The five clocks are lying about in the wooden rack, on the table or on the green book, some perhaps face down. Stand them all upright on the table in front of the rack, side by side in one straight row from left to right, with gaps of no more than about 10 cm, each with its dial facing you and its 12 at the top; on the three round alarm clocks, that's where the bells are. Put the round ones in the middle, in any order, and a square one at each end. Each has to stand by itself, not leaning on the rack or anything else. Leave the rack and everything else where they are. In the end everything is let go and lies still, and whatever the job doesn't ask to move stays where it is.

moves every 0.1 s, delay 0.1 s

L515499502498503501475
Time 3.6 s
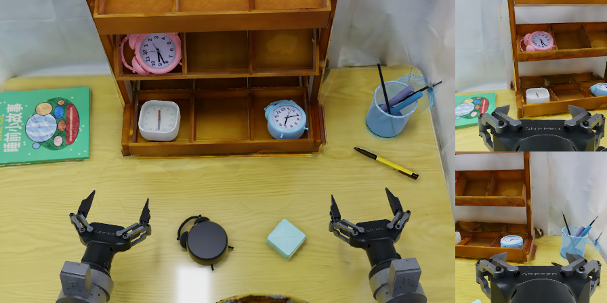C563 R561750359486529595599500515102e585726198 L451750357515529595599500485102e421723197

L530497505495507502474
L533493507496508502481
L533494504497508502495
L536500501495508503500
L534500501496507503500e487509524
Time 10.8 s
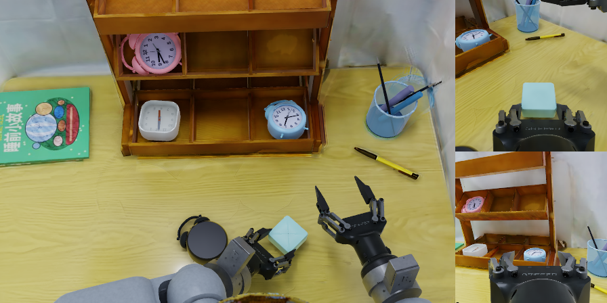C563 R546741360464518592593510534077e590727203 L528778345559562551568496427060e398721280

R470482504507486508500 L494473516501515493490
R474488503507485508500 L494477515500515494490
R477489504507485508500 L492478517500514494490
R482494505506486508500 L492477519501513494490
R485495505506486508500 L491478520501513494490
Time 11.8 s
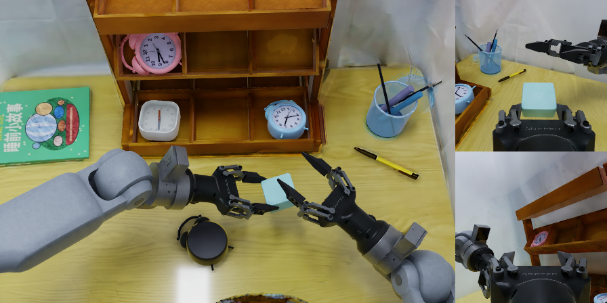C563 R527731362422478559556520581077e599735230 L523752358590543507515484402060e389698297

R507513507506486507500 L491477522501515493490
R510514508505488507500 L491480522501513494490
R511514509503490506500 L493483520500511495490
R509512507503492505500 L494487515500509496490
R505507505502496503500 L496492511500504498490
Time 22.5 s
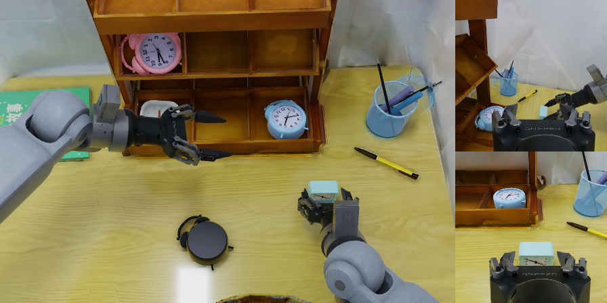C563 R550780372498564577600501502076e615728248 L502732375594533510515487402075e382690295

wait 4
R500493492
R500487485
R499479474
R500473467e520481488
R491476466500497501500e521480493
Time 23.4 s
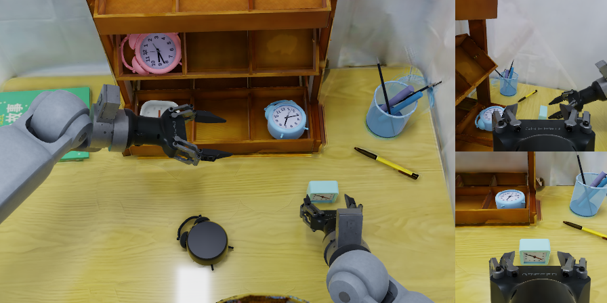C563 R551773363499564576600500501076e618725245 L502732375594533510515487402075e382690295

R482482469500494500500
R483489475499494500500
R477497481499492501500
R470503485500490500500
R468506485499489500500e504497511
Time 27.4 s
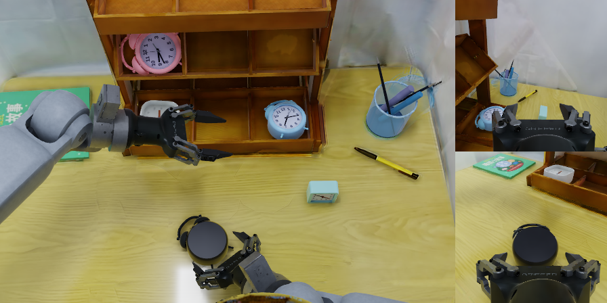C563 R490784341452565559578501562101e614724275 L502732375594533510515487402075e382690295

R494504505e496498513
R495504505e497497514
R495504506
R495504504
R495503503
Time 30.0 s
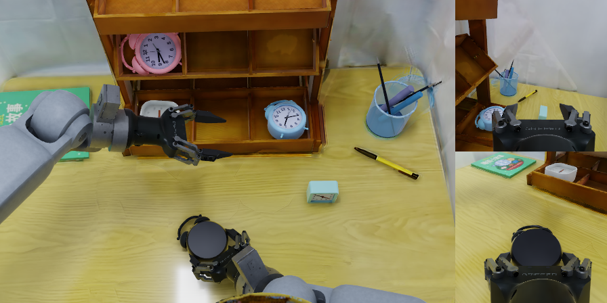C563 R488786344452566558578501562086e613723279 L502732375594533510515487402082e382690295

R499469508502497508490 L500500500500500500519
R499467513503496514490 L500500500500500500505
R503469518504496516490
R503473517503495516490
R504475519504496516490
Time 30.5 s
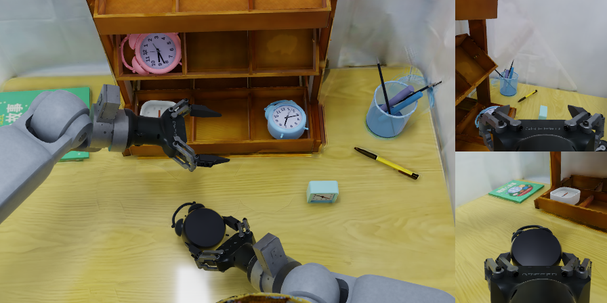C563 R486771348433550556570517569086e620717278 L502732375594533510515487402101e382689294

R504476520504496516490
R504477518503496515490 L494492500
R505476520503496516490 L488485499
R503476519503495516490 L479473499
R504478520503496516490 L474468496501501499500
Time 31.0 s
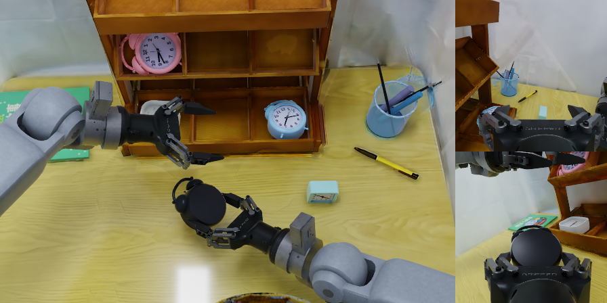C563 R486758355416523550555533577086e624714277 L497727374594533510515487402101e380688292

R504477520504496516490 L469477495504502492500
R502477518503496516490 L467490492506503487500
R502487513502498509490e493509499 L476504495503501492500
R501487512502498508490e492509499 L479512498503501493500
R500483510502497512490 L479517494505503490500
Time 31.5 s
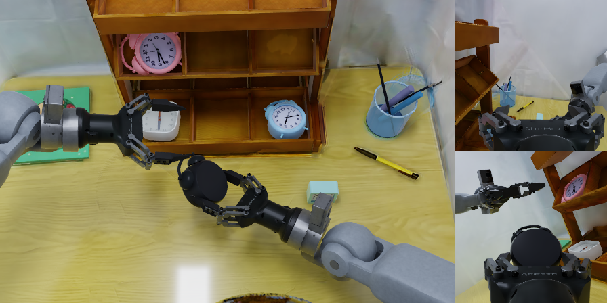C563 R486748362410500544540541582086e621716278 L484720371598517507508493401101e376687286

R501485512502498510490 L478524496503501492500
R501488511501498509490 L482523498503501493500e507519498
R501486510502497509490 L485522498503501494500
R501487510502498508490 L487523499502500495500
R501490509501499506490 L489518500502500496500
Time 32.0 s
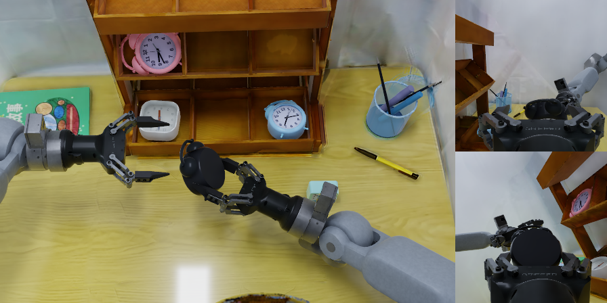C563 R487741366409483539528545585086e616720280 L475732368600504505505498400101e379694285

R500492506501499505490 L492513500501500497500
R501490507502499506490 L495507501
R501489508502499506490 L499502502
R501491508501499505490
R501491506501499505490
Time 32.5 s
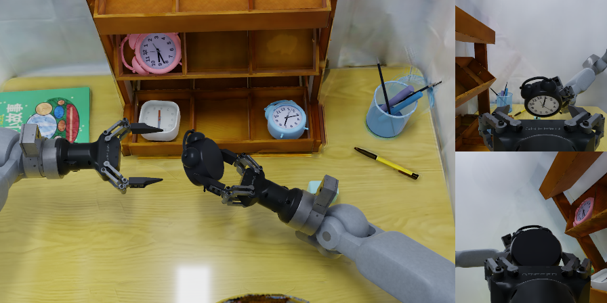C563 R487737368410474536521546586086e612723282 L473736368600502505505498400101e381697286

R500491506501499505490
R500492506501499505490
R501492506501499504490 Le499495504
R501495504 Le499495504
R501496503
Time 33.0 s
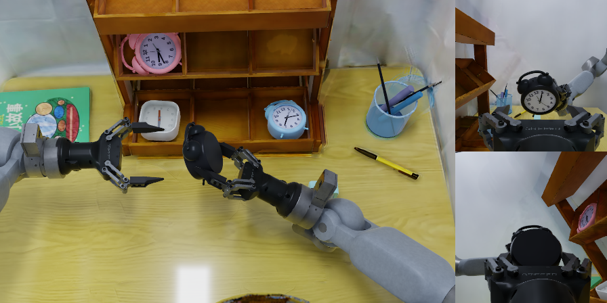C563 R487734370412468534516547587086e609724284 L473735368600501505505498400101e381697286

R500497501
R500497501
R500498501
hold
hold
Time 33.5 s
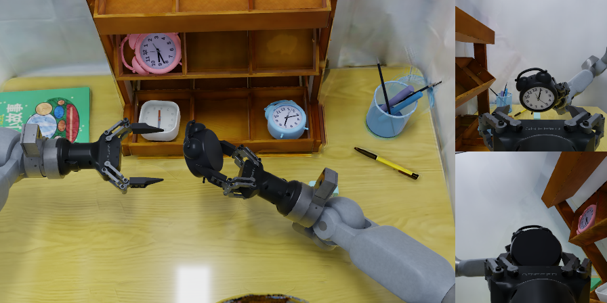C563 R487734370412467534516546587086e609724284 L473736368600501505505498400101e381696287

hold
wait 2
L510500499
L521500499501501500500
L517500496
L517499498
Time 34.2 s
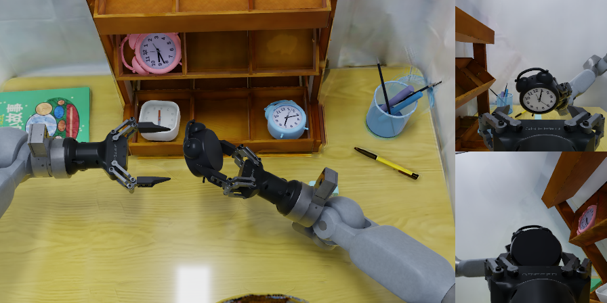C563 R487734370412467534516546587086e609724284 L478736368600501504504499400101e381697287

L516501500
L519500498
L511500498
L509500498
L510501499
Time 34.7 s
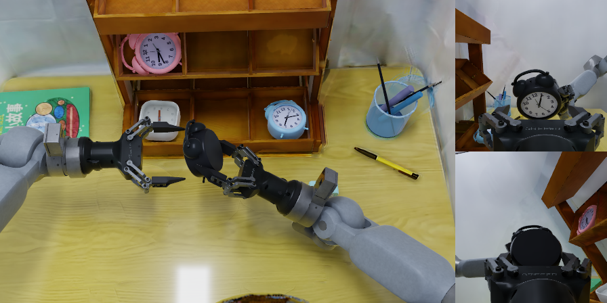C563 R487734370412467534516546587086e609724284 L484736369600501505505500400101e383698289

L511501498
L510500498
L510501499
L510501499
L508501498
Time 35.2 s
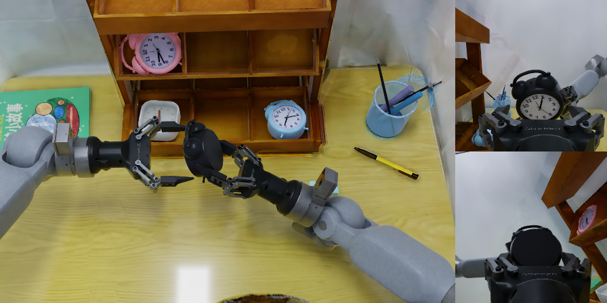C563 R487734370412467534516546587086e609724284 L488736369600501504504500400101e383698289

L505500498
L503500498
L502501498
L502501499
L502501499
hold
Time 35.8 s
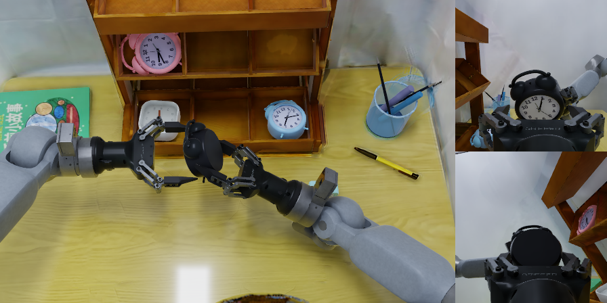C563 R487734370412467534516546587086e609724284 L489736369600501504504499400101e384698290

hold
hold
L500500499500500500460
L500500499500500500460
L500500500500500500460
L500501500500500500460
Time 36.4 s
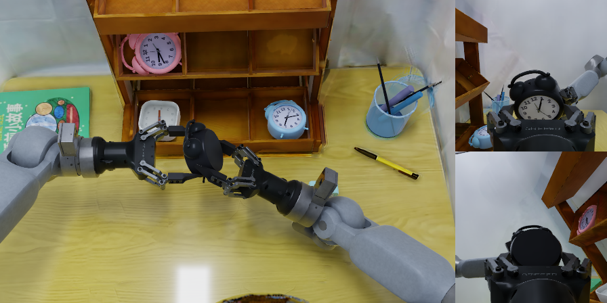C563 R487734370412467534516546587086e609724284 L489736369600501504504499400086e384698290

L499501500500500500460
L499500500500500500460
hold
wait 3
R500500500500500500517
R500500500500500500517
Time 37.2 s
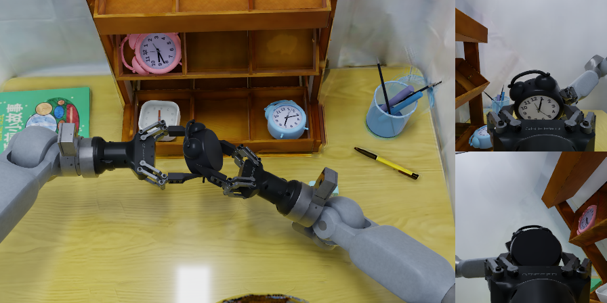C563 R487734370412467534516546587086e609724284 L489736369600501504504499400086e384698290

R500500500500500500515
R500501499500500500505
hold
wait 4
R508504496
R516507493
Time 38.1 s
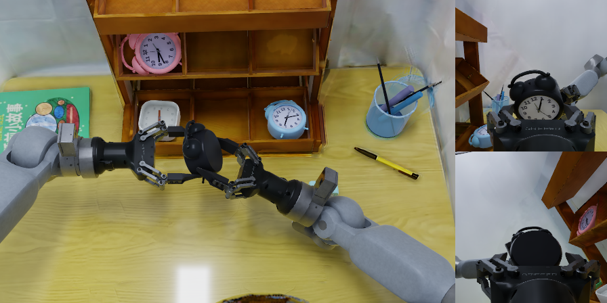C563 R487733370412467533516546587101e610724283 L489736368600501504504499400086e384698290

R527511492499501499500
R533512491499502499500
R527510493
R523506497496506494500 L497506501500492502490
R524503501494510490500 L494512501499485505490
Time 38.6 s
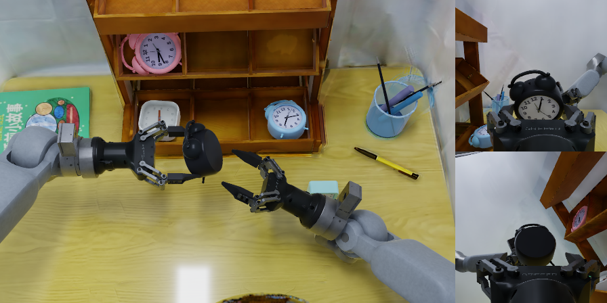C563 R500739367413472539522548585101e618720276 L488736370599502510510500400086e382697287

R524499497495510488500e532476475 L494516493499485507490
R520497496496509488500e528476477 L499513492499486506490
R520494496497509487500 L498513493499486506490
R519495496498509486500 L498514493499485506490
R518494496500508486500 L497513493499485506490
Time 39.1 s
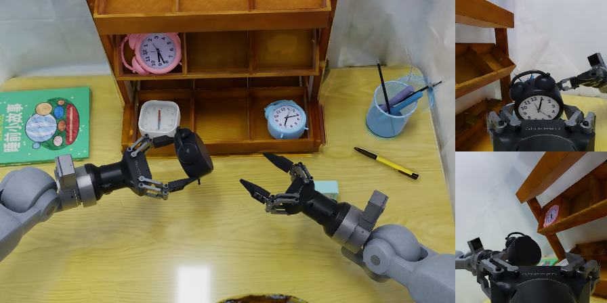C563 R512739367418496557549545574101e632707267 L483745371590515540540502409086e373690275

R518494495500507485500 L498514492498485506490
R518493496501507485500 L498513494498485506490
R516491496503507485500 L499513493499485506490
R508493497502503492500 L498513494499485506490
R501495498 L498514494499485506490
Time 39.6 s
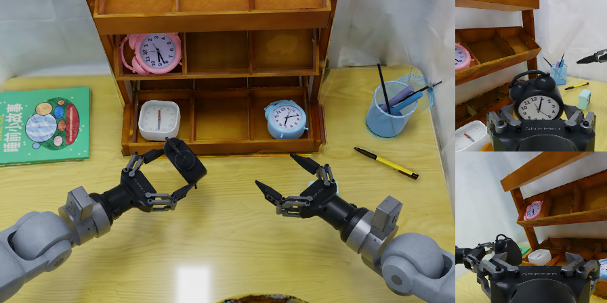C563 R519737365426514566566530568101e639696262 L480752371571526565566506425086e370687267

R501499501 L497513495499485506490
R502499502 L498513494499485505490
R502499502 L499513495499485505490
R502499502 L499514495499485506490
L498513496499485506490e511527498
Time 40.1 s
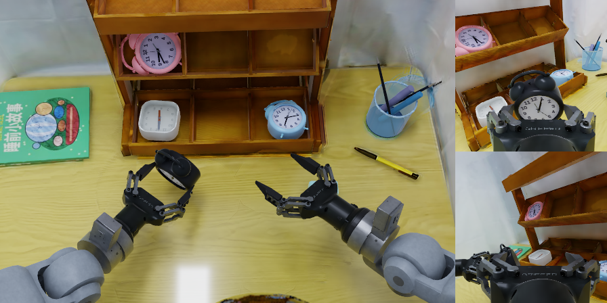C563 R519737365426514566566530569101e640695262 L475760370544534583585514449086e372692266

L498513496499485506490e514531498
L496512498499485506490
L497511499500485506490
L496512499500484506490
L496514498499484506490
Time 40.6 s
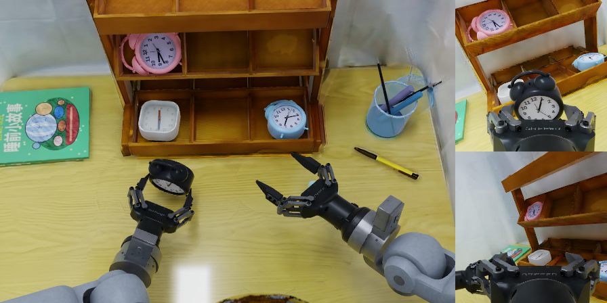C563 R519737365426514566566530568101e640694262 L472767370514539591594524476086e381708267

L494516498499484506490
L494516499499484506490
L495517500499488505490
L497515501500493503490e522522491
L496513501500495503490e516518487
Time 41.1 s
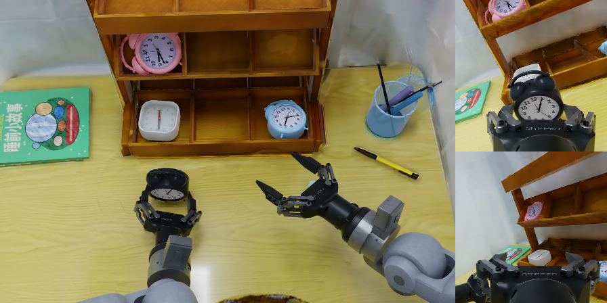C563 R519737365426514566566530568101e640694262 L469775369489540591595532498086e394723268

L497511500500496502490
L498505501500497502490
L498505501
L500506501e506507491
L500507501e507507488
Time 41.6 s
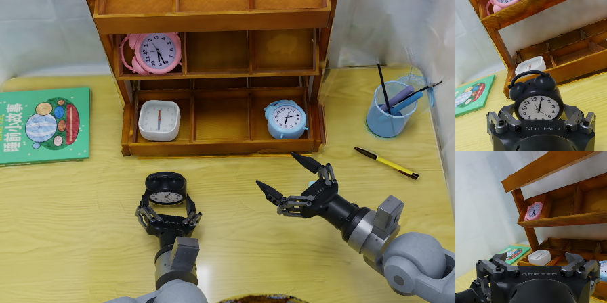C563 R519737365426514566566530568101e640694262 L469779369484540590594534501086e398728265

L500508500
L499504501
hold
hold
hold
hold
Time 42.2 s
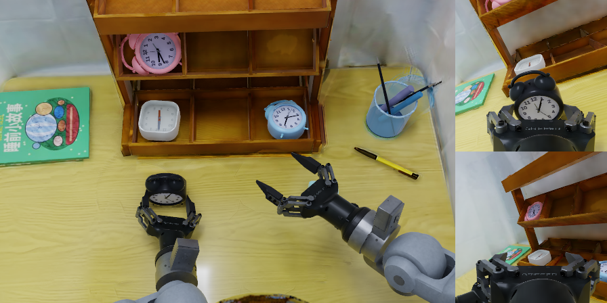C563 R519737365426514566566530568101e640694262 L468780369484540590594535501086e400729263

hold
hold
L501501499500500500517
L501501499500500500517
L500500499500500500515
L501498500500500500506
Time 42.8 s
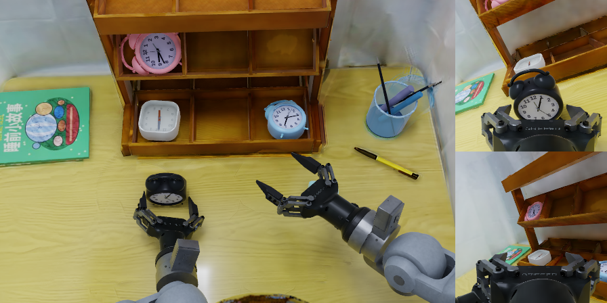C563 R519737365426514566566530568101e640694262 L468781369484540590594535501101e400729262

L501499501
L500499501
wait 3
L502495490
L503491480
L504478476496500497500
L502465478492500495500e493498480
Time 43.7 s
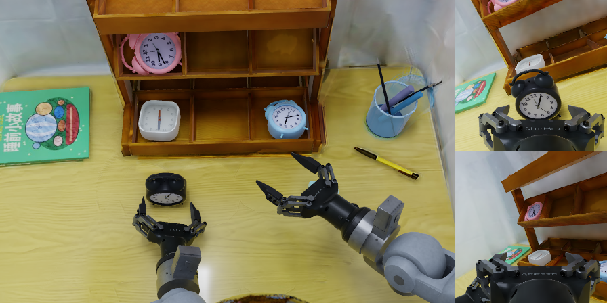C563 R519737365426514566566530568101e640694262 L469778362483544588594534501101e399729261

L501457493490500494500e496499487
L499464503488500493500
L496467514491499494500
L496474516492499494500
L497482519492500494500e497492527
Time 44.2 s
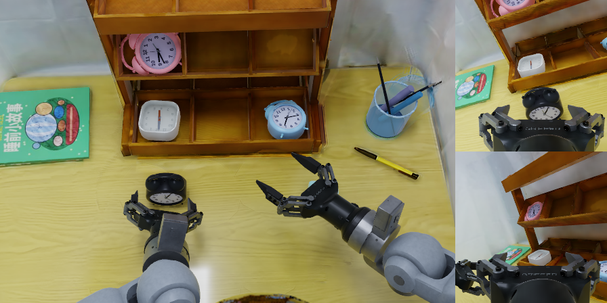C563 R519737365426514566566530568101e640694262 L469763363489563577597524495101e397727262

L495485522492500495500e491485537
L492489529491499496500
L492494533490499496500
L490500537490499496500e488468547
L489505538490499497500e489465544
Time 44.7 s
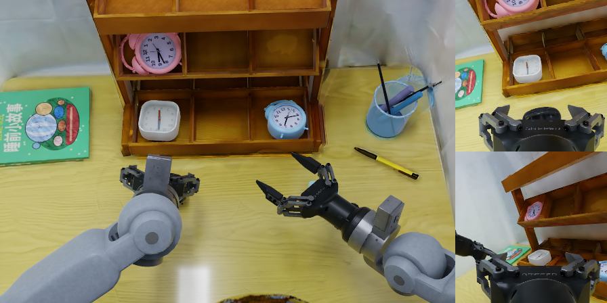C563 R519737365426514566566530568101e640694262 L468759376497577564599512490101e395719280

L490507537491498497500
L491510536492498497500
L492514535492499497500e497467533
L491515535492499497500e498463534
L489510525495498499500
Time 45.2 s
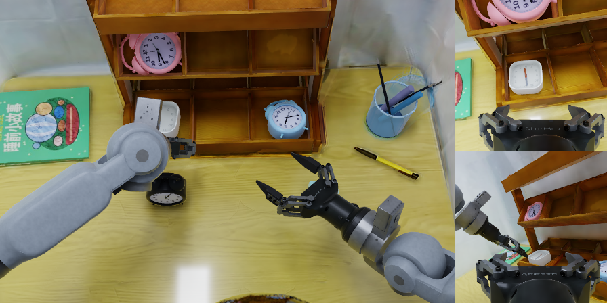C563 R519737365426514566566530568101e640694262 L467764393503586550599503489101e393703298

L490511524496498499500
L498516525494500498500e506475524
L492514528494499499500e507470527
L491510523496498499500
L493509517497498499500
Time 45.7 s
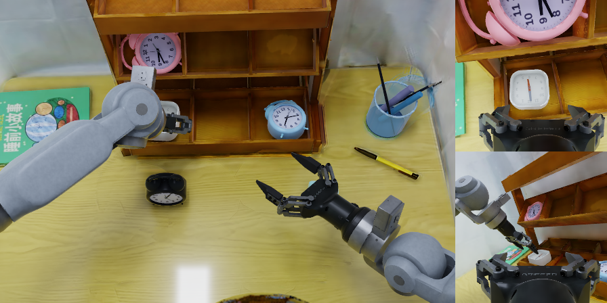C563 R519737365426514566566530568101e640694262 L464770405505590543599499490101e396692309

L496509514
L496507513498500500500
L496506510e505483512
L496504510499499500500
L497504508499499499500
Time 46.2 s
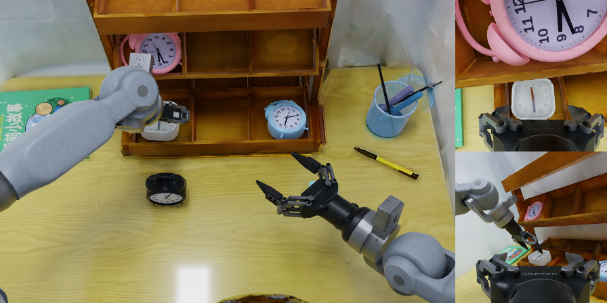C563 R519737365426514566566530568101e640694262 L464773411506592540599498490101e399685315

L499505507e505486509
L498504507499500500500e505482510
L497503509499500500500
L498502506
L497501502e502491504
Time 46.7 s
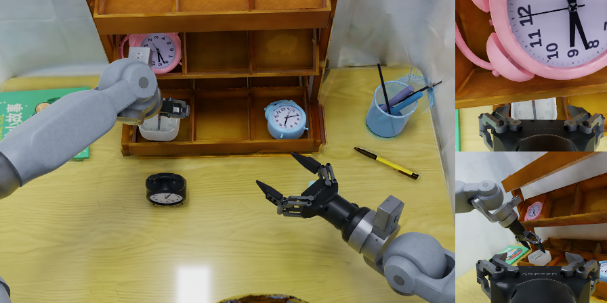C563 R519737365426514566566530568101e640694262 L463775414507592538599496490101e401681318

Le501491504
hold
hold
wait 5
L501508504501500501500
L502515507502500501500
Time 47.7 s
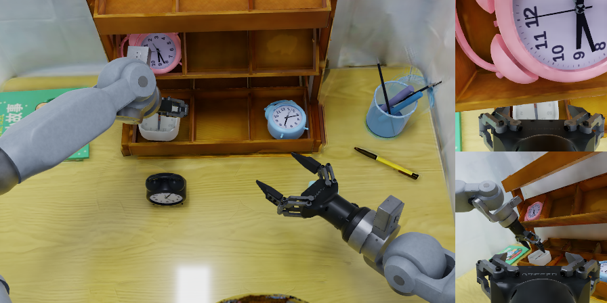C563 R519737365426514566566530568101e640694262 L464775415507592539599497490101e402679319

L501517505502500501500
L498514505e506492506
L499510504e506487508
L498507503
L498510501
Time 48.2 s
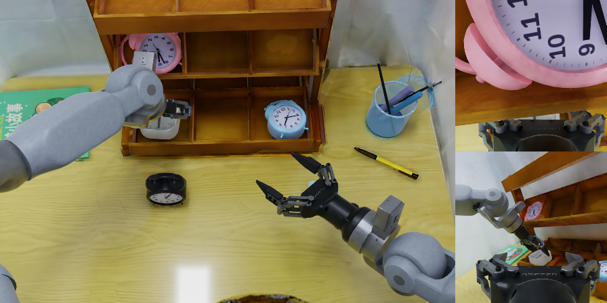C563 R519737365426514566566530568101e640694262 L464781418506591541599498490102e405678322

L499512500
L501513498e507494506
L500500500500500500500
L500500500500500500500
L501497503
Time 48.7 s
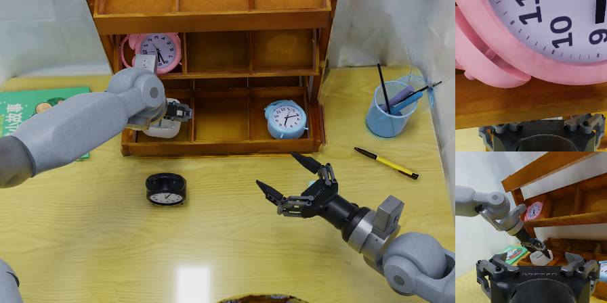C563 R519737365426514566566530568101e640694262 L464781419506591542599497490102e407676323

L501503499
hold
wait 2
L499502499500502500500
L499504498500503500500
L497506496499504500500
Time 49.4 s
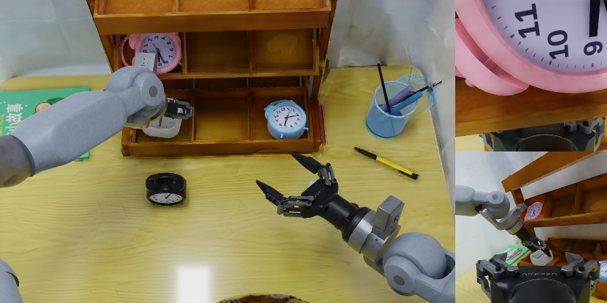C563 R519737365426514566566530568101e640694262 L465783418508591541599497488102e407675323

L496507495499504500500e500490502
L495506497e501490503
L497501500
hold
hold
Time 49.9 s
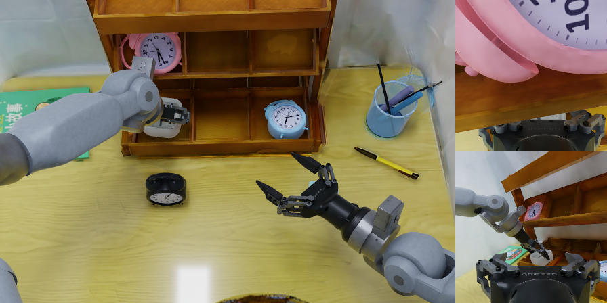C563 R519737365426514566566530568101e640694262 L464785417510591540599497484102e406673323

hold
L500499500500500500460
L500499500500500500460
L500500500500500500460
L500500500500500500460
L500500500500500500460
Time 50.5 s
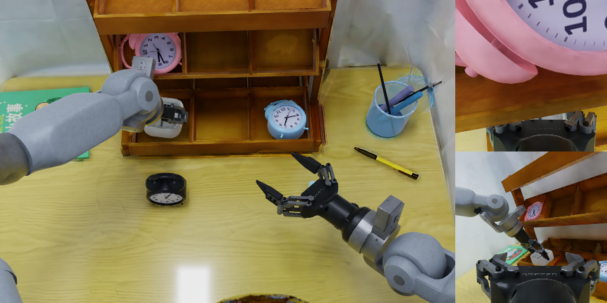C563 R519737365426514566566530568101e640694262 L464785417510591540599496484087e406673323

L500500500500500500460
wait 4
L498490496501502500490
L497479491502503501490
L495469487505507502490
L498466484507512502490
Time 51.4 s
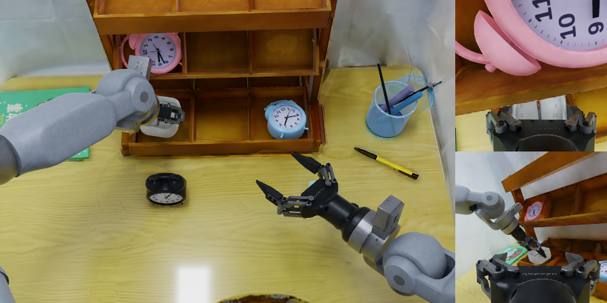C563 R519737365426514566566530568101e640694262 L463777414510590543598499480087e401669320

L498473484508515503490e477472484
L499479486509516503490e481474486
L497483486509517504490
L496486487509516504490
L498487489509516503490
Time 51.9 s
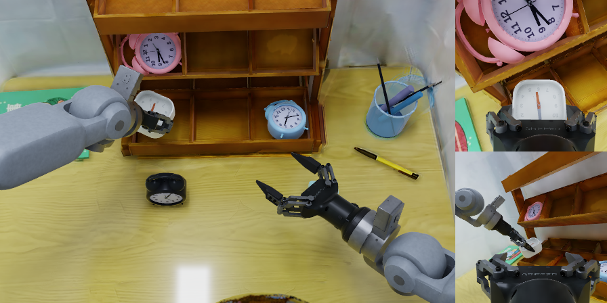C563 R519737365426514566566530568101e640694262 L460766408518582554588511454087e390659312

L498488489509516503490
L496488490509516503490
L497489489509516503490
L495490490510515504490
L496491489510515504490
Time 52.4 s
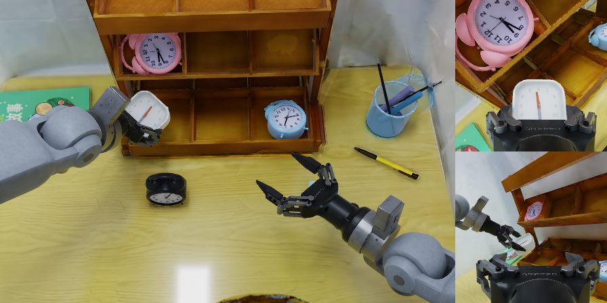C563 R519737365426514566566530568101e640694262 L458760403530574561570526433087e382655303

L497492489509515505490
L496492490509515505490
L496492491509515505490
L494494491509515506490
L495495491509515507490
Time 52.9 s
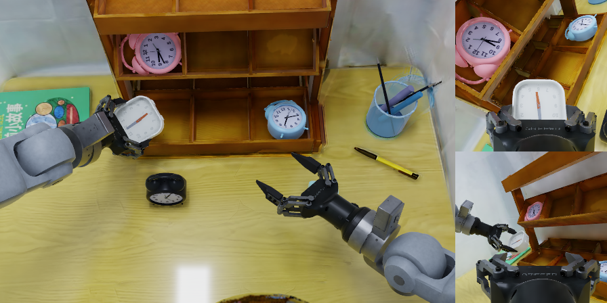C563 R519737365426514566566530568101e640694262 L456757398541566562545545423087e377653295

L494496491509514507490
L495496491509513507490
L494497490509513508490
L495498490509514509490
L495499491509513510490
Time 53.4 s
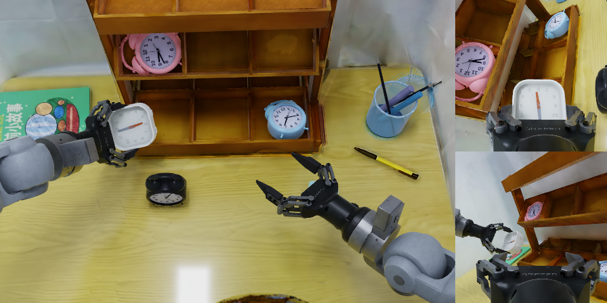C563 R519737365426514566566530568101e640694262 L453755393548562562517563424087e373652289

L495499492509512510490e494503488
L496499492509512510490e494504488
L496500491509511511490
L496501491509511512490
L495502492509510512490
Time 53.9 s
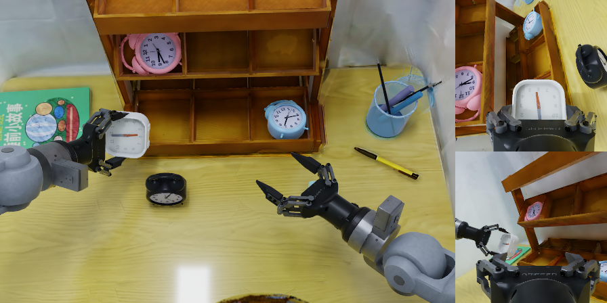C563 R519737365426514566566530568101e640694262 L451756388549562561486575435087e371652285

L494502493509510513490
L495503492508509514490
L495503492508508514490
L496504491508508514490
L495505492508508514490
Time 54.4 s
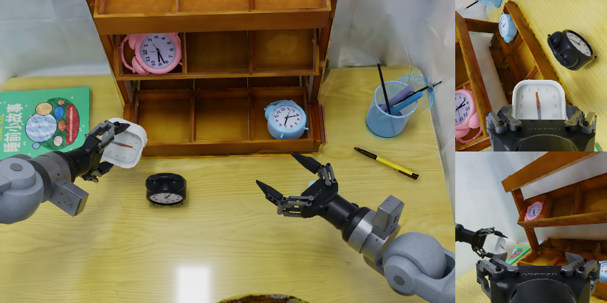C563 R519737365426514566566530568101e640694262 L448758384543564563456576453087e371650283

L496505492508507515490e498503497
L495506492509506515490e499504498
L498506492509506515490
L497508491508506516490
L498508491507506515490
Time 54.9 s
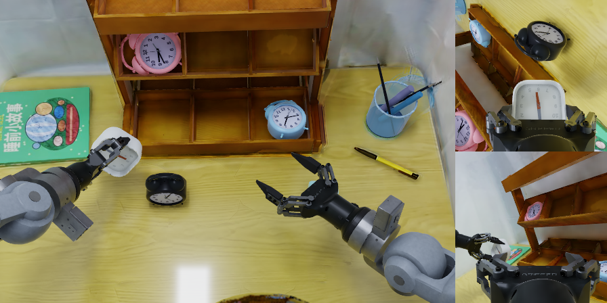C563 R519737365426514566566530568101e640694262 L445761380533564569431566471087e371651284

L497508492508505515490
L497508493508504515490
L498510491507504514490e504508511
L498508493506503512490e502512506
L498506495505502510490
